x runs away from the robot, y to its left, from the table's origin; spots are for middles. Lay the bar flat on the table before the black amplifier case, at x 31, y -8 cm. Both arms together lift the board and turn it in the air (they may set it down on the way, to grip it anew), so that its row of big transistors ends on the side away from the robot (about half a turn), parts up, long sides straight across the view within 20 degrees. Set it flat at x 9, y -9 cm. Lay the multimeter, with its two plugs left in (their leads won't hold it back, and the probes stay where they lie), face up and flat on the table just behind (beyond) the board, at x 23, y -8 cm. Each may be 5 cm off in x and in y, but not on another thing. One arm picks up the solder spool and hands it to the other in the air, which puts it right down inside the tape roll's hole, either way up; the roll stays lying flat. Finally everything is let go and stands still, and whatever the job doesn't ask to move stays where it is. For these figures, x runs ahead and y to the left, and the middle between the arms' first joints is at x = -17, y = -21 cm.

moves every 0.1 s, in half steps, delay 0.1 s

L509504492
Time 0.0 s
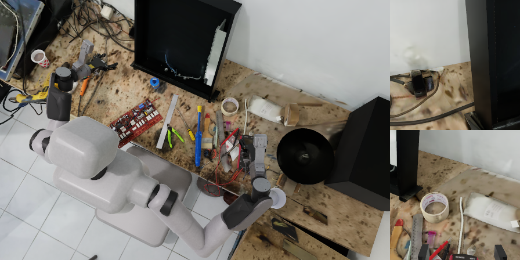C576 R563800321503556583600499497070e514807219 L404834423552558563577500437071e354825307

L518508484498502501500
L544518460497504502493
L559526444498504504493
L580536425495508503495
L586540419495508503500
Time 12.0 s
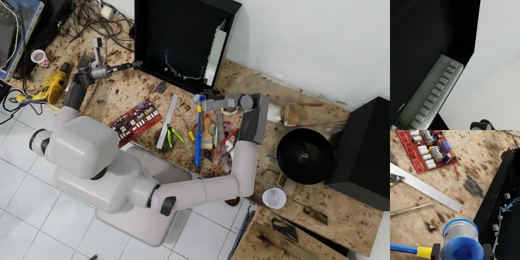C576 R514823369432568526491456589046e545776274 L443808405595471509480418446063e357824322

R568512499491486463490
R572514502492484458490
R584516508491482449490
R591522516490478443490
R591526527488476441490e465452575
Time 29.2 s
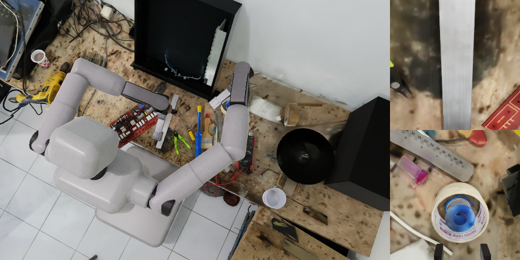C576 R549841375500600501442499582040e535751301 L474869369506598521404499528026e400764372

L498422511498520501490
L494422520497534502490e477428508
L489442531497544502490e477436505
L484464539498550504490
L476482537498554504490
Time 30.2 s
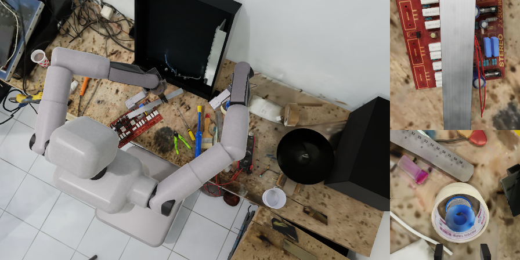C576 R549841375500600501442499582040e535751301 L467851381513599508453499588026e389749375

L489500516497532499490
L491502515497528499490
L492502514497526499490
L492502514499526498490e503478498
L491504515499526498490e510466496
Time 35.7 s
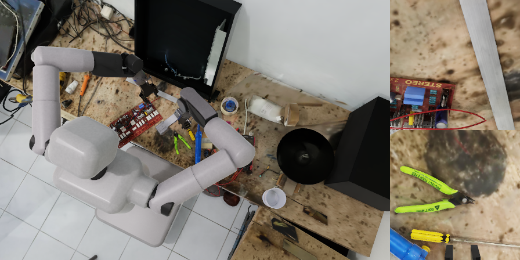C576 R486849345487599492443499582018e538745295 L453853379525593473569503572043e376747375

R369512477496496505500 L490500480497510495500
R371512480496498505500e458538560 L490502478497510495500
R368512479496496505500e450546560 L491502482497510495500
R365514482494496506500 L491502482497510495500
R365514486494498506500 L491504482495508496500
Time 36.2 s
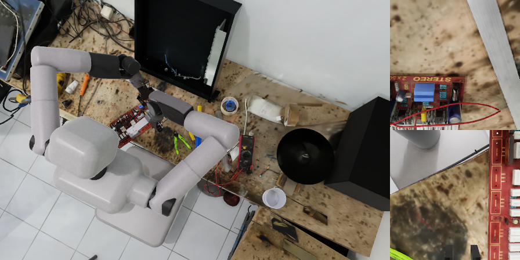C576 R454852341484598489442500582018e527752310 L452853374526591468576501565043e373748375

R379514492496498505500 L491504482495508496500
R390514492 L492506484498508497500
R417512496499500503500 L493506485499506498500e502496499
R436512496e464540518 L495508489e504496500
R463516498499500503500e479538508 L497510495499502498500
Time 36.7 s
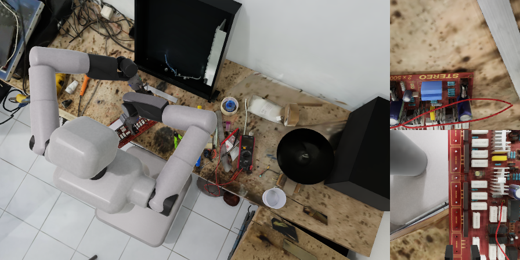C576 R428855339482597487442500581018e511760322 L450854370527590464580500560043e372748375

R473520496 L499512498
R490512499 L497510499
R496504498 L498504501
hold
hold
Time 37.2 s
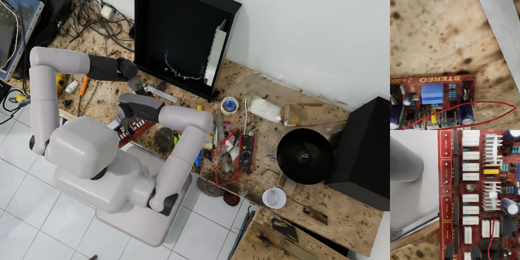C576 R424857339480597486442499581018e508765323 L450856370527589464581500559043e372749375

R501510497497498499500 L501514494
R502520492497494499500 L500526488498496501500
R503532493 L498538489
R502540496 L497544492
R501536497e498536494 L498538497
R499528498e500534493 L498530497
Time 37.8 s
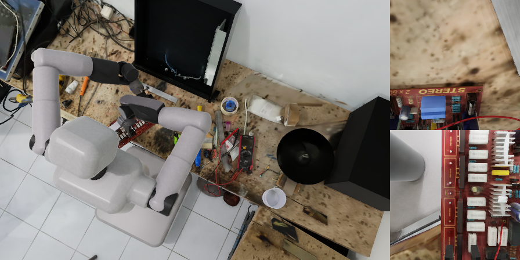C576 R424864338481597485439500579018e507768323 L450863368528589464580500561043e374752376

R498518497 L500520500
R500514500 L499516498
R500508500 L500508500
L500504500
hold
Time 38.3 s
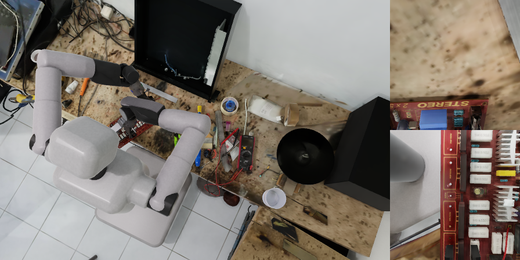C576 R424868338481597485440501580018e506772322 L450867368528589464579500561043e375755376

hold
hold
R500500500500500500482 L499502498500500500475
R500500500500500500482 L499500498500500500475
R500500500500500500492 L500500500500500500483
R499500503500500500494 L500500500500500500483
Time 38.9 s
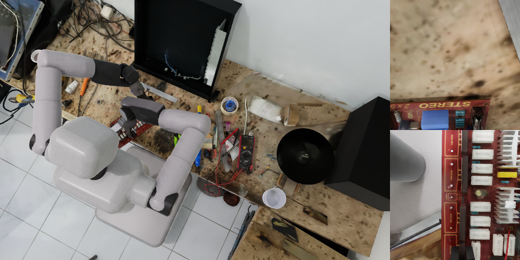C576 R424868338481597484439501580006e506772322 L450867368527589464580500561036e375755376

R499498503500500500494 L500500500500500500483
R499498503501500502494
R498500501
R501500502
R501500502
hold
R498488501 L501488502
R498478501 L501478502
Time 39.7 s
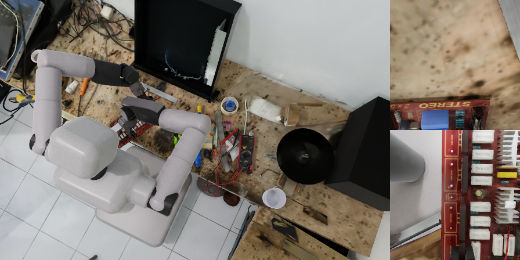C576 R424868338481597485439500579006e507772322 L450867368527589464580500561036e375755376

R504460502501494497494 L500462507500494500490
R508450502499488498494 L498450511500488500490
R518456505500474500494 L490456525500474500490
R527466509501462502494 L487468535500462500490
R532478513501458502494 L483478540501458497490
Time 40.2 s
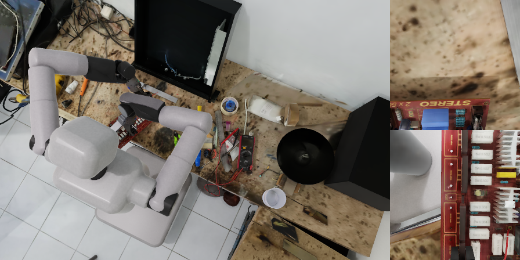C576 R427859338484597482429501570006e507766323 L448859372531589468570501571036e368750375

R533486515502458499494 L481484538501458497490
R531490516502458499494 L475490532502458499490
R529492515500458500494 L473492529502458499490e433518481
R527492516500458500494 L472494523499458498490e431522477
R529494515500458500494e482472509 L470496519499456498490
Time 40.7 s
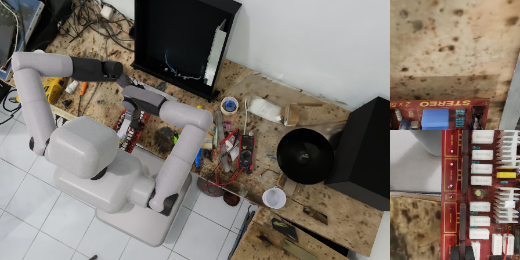C576 R435857341492597478407500537006e507761324 L442856381541589483537500593036e354751371

R524496515500458500494e478470510 L466496514499456498490
R526496519500458500494 L468496513501458497490
R523498518500458500494 L467498507500458500490
R521498518500458500494 L466500503500458500490
R519502519500458500494e477488508 L466502498499458498490
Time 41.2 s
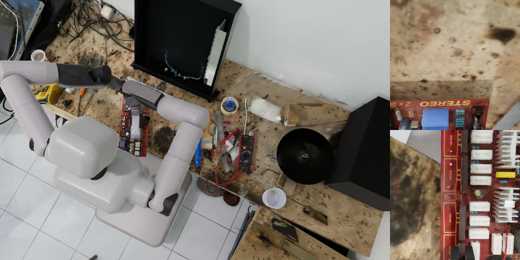C576 R443857345501597476400500498007e503757325 L433856385545589501498500600036e340754365

R517504520500458500494e477492508 L466506495499458498490
R516514518499460498494 L470514491500460500490
R512522516500464500494 L473522487500462500490
R503530505498478501494 L481532486499478498490e484524486
R497532499498490501494 L491534489499490498490e495522496
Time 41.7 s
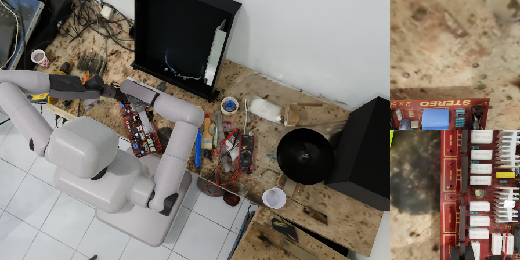C576 R448861350510597478407501463007e499759327 L425860384542589517463500593036e332758359

R497526499 L496528493
R496520498 L500522496
R497514499 L502516499
R496512498 L501514497
R496506498 L501508497
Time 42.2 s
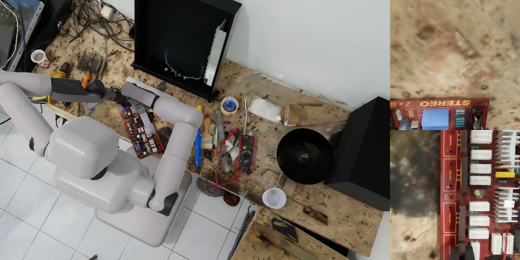C576 R448866351511597479408501460007e498764327 L424866383542589518460500592036e332761359

R496502498 L502502496
hold
hold
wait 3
R497500499498500501514 L502500499500500500514
R497500499498500501511 L502500499500500500509
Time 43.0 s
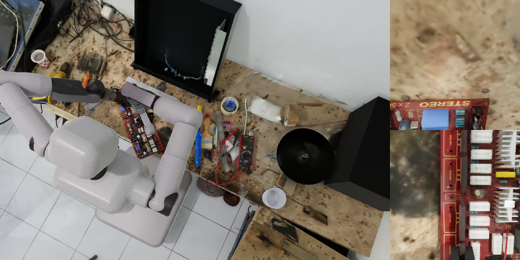C576 R448867351510597478408501460007e498765327 L424866383542589518460500592037e332762359

R499498498500500500509 L502500499500500500507
R506500501
R506500501
R504500502
R504500502
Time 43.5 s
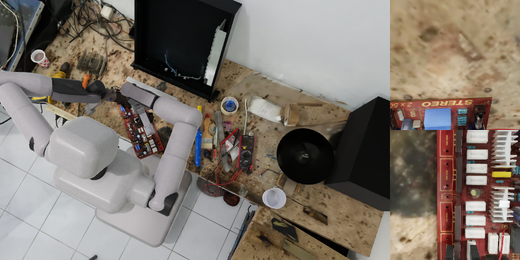C576 R447867350510597478408500460017e498765327 L424866383542589518460500592044e332762359

R503486501 L498486501
R503472501 L500474500
R502452496509500504500 L502456503497500507500
R505440492517500508500 L500446504494500516500
R509458485530498514500 L503456508491502527500
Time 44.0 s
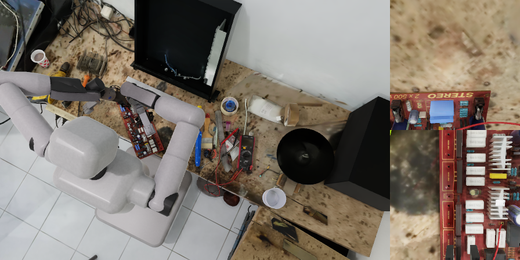C576 R448860350509598482408501461017e502761325 L423861382537592515459501591044e333760360

R513480480538498519500 L504474507487502535500
R510494463538498523500 L504488510486502537500
R510500463540500522500 L504494510485502540500
R505506463527500516500 L503498508491502530500
R504510469515500512500 L506500510495502518500
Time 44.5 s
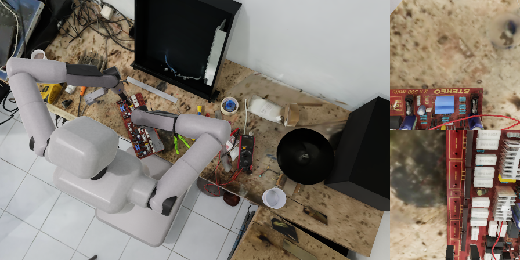C576 R451857346494598517408501460017e524760313 L422857381506600501460501591044e348756369

R500508486506500506500 L499502506496500509500e536474512
R500504488 L499500506e518476505
R498500497 L497498507
L498498504
hold
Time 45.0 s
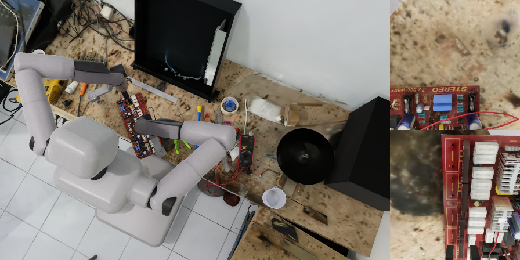C576 R452858343490597522408500460017e528763309 L423857382500600499460501592044e356753372

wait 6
R496510500 L497514502
R494518502501498502500 L494526506503500501500
R497532502 L494538502
R501540502 L497542499e524498508
R502534499 L500536496e526492507
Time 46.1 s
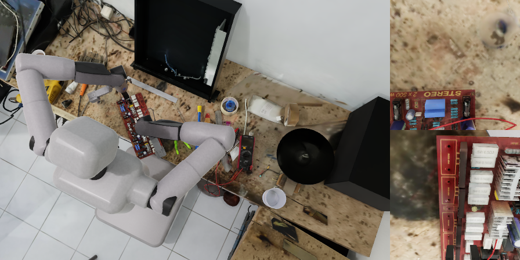C576 R450862343489597522409499459017e528765309 L422863383500600501460500592044e356754372

R502526499 L497524502
R501518502 L501516502
R501514502 L501514497
R501508502 L501510497
R501504502 L501506497
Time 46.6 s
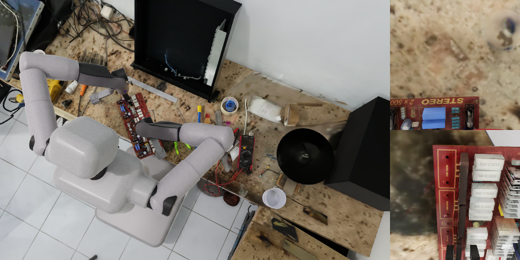C576 R450867343489597522409499459017e527768309 L421867383500600501460499592044e359754373

hold
R502502503
hold
hold
hold
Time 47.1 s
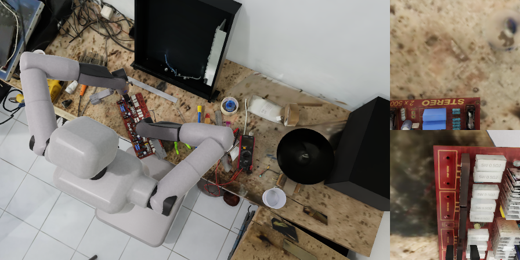C576 R451867343489597522409499459017e527768310 L422868383500600501460499592044e360755374

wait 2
R500500500500500500483 L501500502500500500474
R500500500500500500483 L501500502500500500474
R500500500500500500492 L499500503500500500483
R499500498500500500494 L499498503500500500483
R499500498500500500494 L499498503500500500483
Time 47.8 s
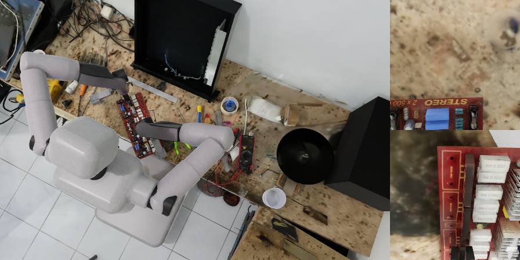C576 R451868344489597522409499459006e527768309 L422868383500600500460500592036e360754374

R499500498500500500494
R499488498 L499488503
R499476498 L499476503
R499458503500494500494 L493456500502496499490
R499446506502488499494 L487444499503490501490
R498452515502474499494 L467452490503476501490e455466481
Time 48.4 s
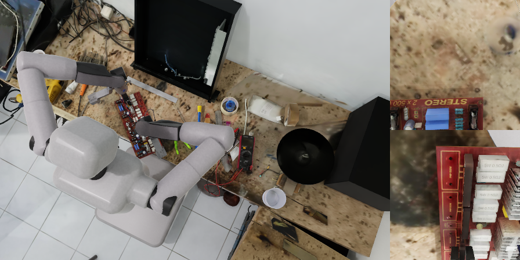C576 R451862344489597522410499457006e527765309 L420863382500600499457500590036e356752372

R497466521500460500494 L449466480502462499490
R493478526500456500494e502492499 L441480471502456499490
R492486529500456500494e497498502 L444488467502454499490
R487496525499458503494 L446496463502458499490e424522458
R486498523500460500494 L452500462502460499490e427532456
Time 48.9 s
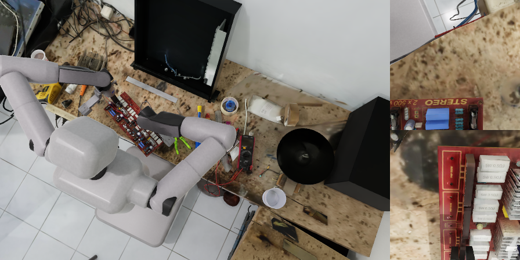C576 R449857349482597517431500428007e527760310 L408857375499600500429500570036e342748366

R488508522499464498494e473472524 L460512459500462500490
R488518522499466498494e464466530 L465520460500464500490
R492528514500476500494 L478530473500476500490
R494534506500488500494 L488538484499488498490e487530491
R497532499 L495534492e495530496
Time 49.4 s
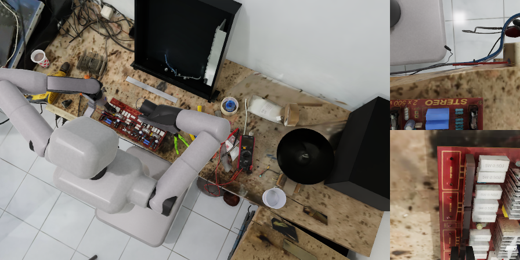C576 R447861354478597511454500411007e522757315 L399861367500600501412499547036e331754359

R499526498 L496528493
R500518500 L499518498
R501512502e492498505 L500514500
R501506502e493494504 L500508500
hold
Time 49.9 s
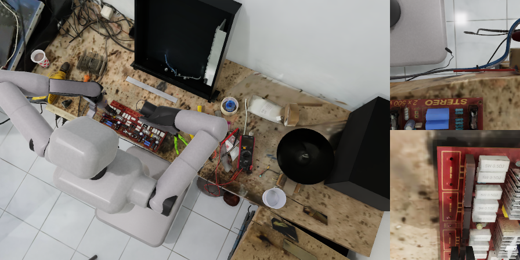C576 R446866354478597511455500411007e520759316 L399867366500600500411500546036e331757359

hold
hold
R503498501500500500514 L502500499500500500514
R501500502500500500511 L500500500500500500509
R500500500500500500508 L499500498500500500507
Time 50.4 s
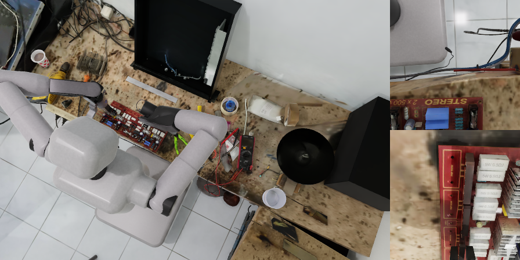C576 R446866354478597511455500411012e520759316 L399867366500600501411500546041e331757359

hold
L502500496
hold
R500488500 L501486497
R500474500 L501472497
R509444499499504498500 L502440503
R518422495 L504416510
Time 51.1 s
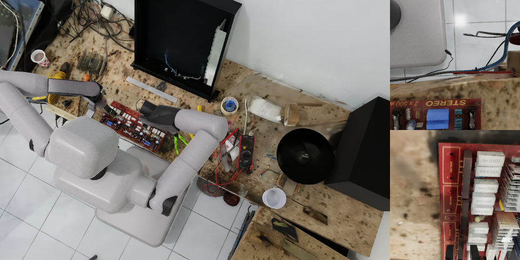C576 R447863353478597510455499411017e521756315 L398863365499600499411499546044e330757357

R546426490500512496500 L504420517
R571440478496522493500 L501436521
R583462473495524492540e536444456 L497456518
R582474476495522492540e526444459 L497470518502498499500
R586482478495522489540 L498480515
